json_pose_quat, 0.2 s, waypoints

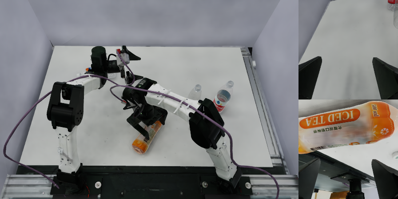R 216 -11 90, -8 -6 -99, 72 -69 -2, 91. L 490 56 167, 18 -98 -6, -95 -15 -27, 91. Camera -157 9 958, 51 0 -86, 0 -100 0
{"right": {"position": [0.216, -0.011, 0.090], "rotation": [0.011, 0.919, 0.392, -0.049], "gripper": 0.091}, "left": {"position": [0.490, 0.056, 0.167], "rotation": [0.363, 0.490, -0.541, 0.580], "gripper": 0.091}}

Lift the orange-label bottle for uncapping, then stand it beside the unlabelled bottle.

{"right": {"position": [0.220, 0.012, 0.101], "rotation": [0.001, 0.999, 0.021, -0.029], "gripper": 0.092}, "left": {"position": [0.476, 0.064, 0.192], "rotation": [0.350, 0.489, -0.575, 0.555]}}
